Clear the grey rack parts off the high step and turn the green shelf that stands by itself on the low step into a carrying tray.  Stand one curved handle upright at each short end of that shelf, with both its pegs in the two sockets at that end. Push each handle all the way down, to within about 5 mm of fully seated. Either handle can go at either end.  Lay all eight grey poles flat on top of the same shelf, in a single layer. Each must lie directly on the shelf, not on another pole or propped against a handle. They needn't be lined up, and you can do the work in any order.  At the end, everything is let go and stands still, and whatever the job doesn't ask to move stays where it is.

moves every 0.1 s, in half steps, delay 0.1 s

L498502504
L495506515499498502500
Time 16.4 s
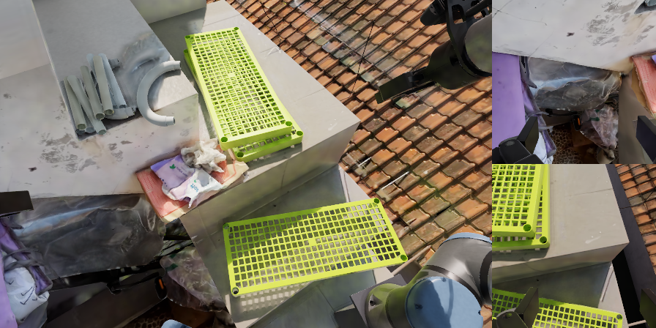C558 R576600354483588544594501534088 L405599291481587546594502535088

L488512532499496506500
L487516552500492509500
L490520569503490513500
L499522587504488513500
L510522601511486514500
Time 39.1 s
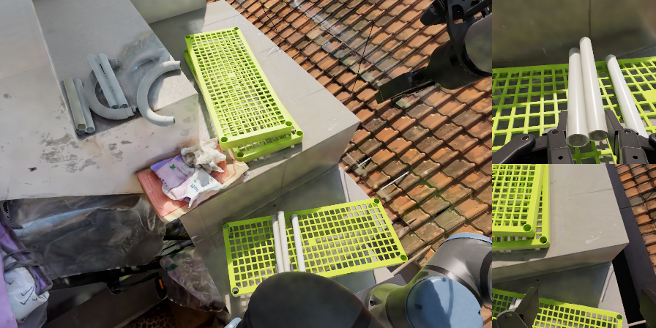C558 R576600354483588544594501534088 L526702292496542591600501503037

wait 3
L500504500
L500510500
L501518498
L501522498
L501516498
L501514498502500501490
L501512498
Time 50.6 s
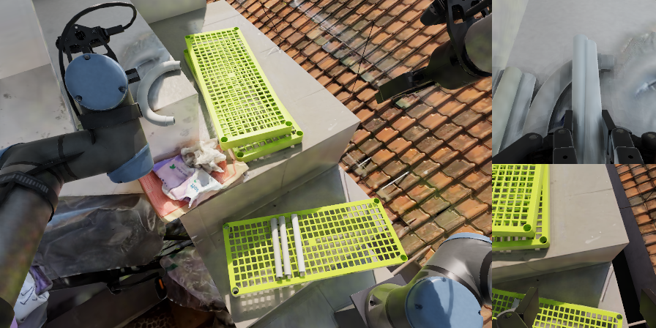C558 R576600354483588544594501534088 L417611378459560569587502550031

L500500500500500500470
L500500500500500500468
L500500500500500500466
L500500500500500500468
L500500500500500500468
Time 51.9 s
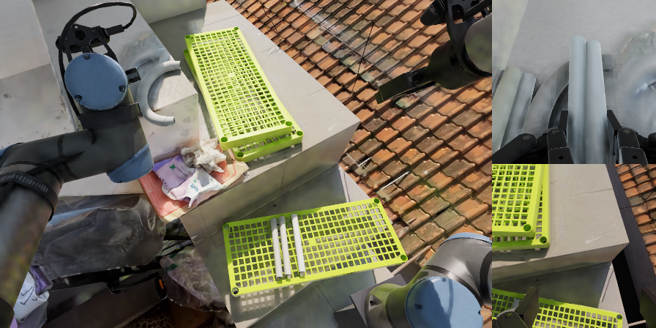C558 R576600354483588544594501534088 L417610378459560569587502550035

L509468500
L509468500
L507470499
L504482500
L503492499
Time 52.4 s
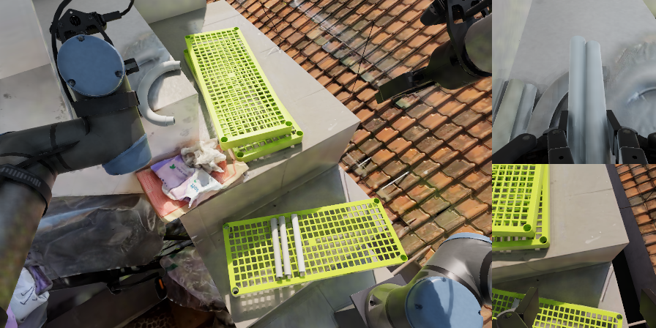C558 R576600354483588544594501534088 L419604378459560569587502550034

L502494501500500500466
L502494501500500500471
L502496501500500500470
L503500499500500500469
L500500500500500500468
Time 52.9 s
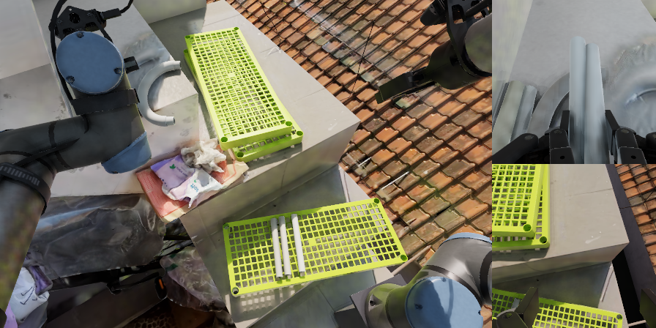C558 R576600354483588544594501534088 L419603378459560569587502550033

L500500500500500500467
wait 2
L540470491511500501490
L629402466533502501490
L704342432555506498490
L686352423551506496490
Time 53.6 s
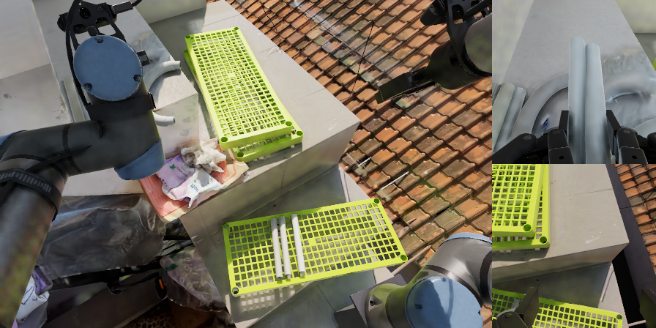C558 R576600354483588544594501534088 L438589373460547579587494548035

L596422452529504496490
L525480486507500499490
hold
hold
hold
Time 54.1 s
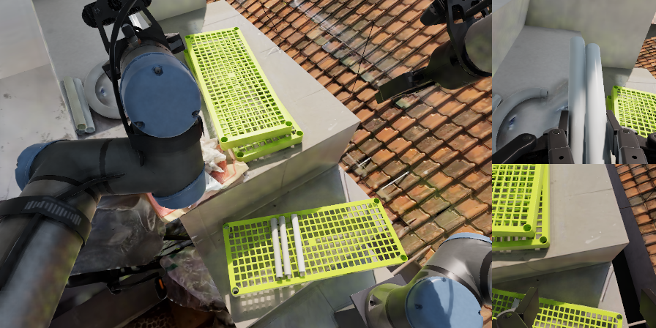C558 R576600354483588544594501534088 L450579367462537584588487546035

hold
L523518503500504500490
L585568504496516498490
L672636496495530497490
L748694470491542496490
L677638468495530497490
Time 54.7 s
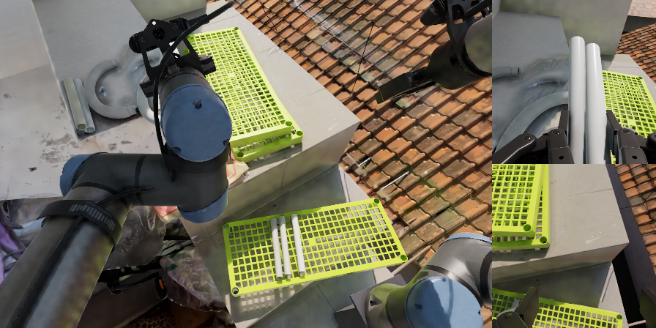C558 R576600354483588544594501534088 L476599366476540588594487532035

L691652435494534499490
L716672391493540501490
L690656398493536501490
L659636378493532501490
L641628360493532501490
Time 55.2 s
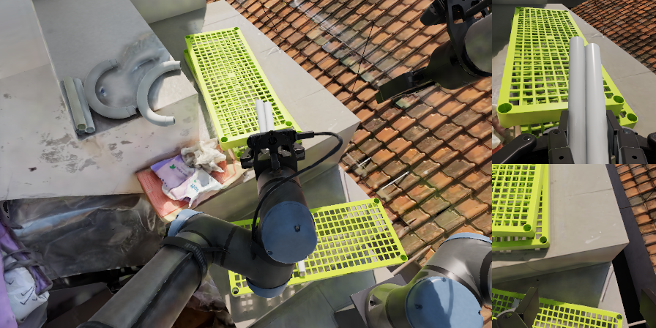C558 R576600354483588544594501534088 L515630348499544590599487508035

L625614375493528501490
L579576401496522500490
L547548432497514501490
L540542442497512501490
L507510486
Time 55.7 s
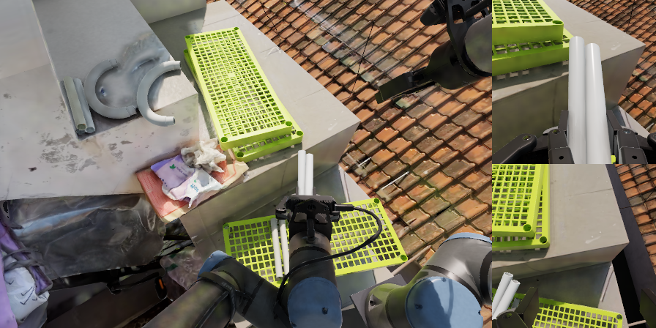C558 R576600354483588544594501534088 L538650324515548587599488489035

hold
hold
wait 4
L485538495495496502490
L446630478483484507490
L392730444469470513490
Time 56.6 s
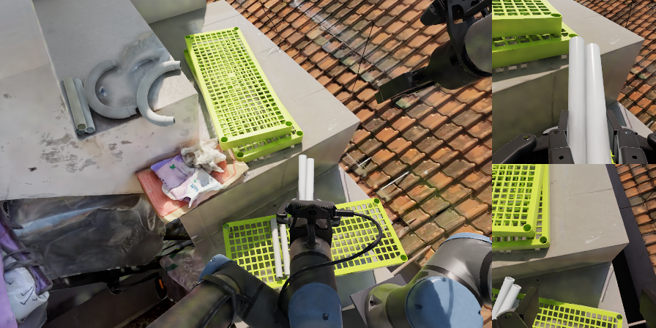C558 R576600354483588544594501534088 L534658322512551585599489493035

L414678453475476510490
L397674428474474512490
L393656415475474514490
L382660405474474516490
L443568453487488507490
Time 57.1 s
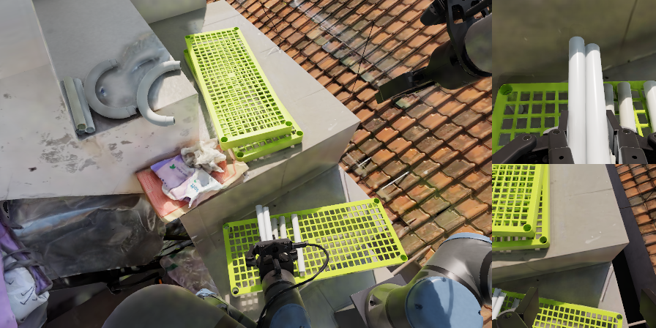C558 R576600354483588544594501534088 L509701305487569572599501516035

L486516488
hold
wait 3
L500504500
L500510500
L500518500
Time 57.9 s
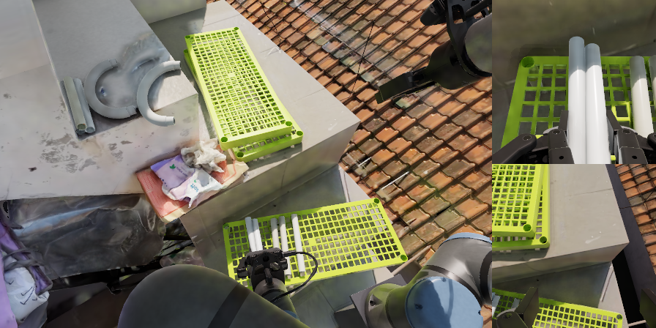C558 R576600354483588544594501534088 L507703303486569571598501518035

L499522502
L499516502
L499514502
L500514500
L500516500
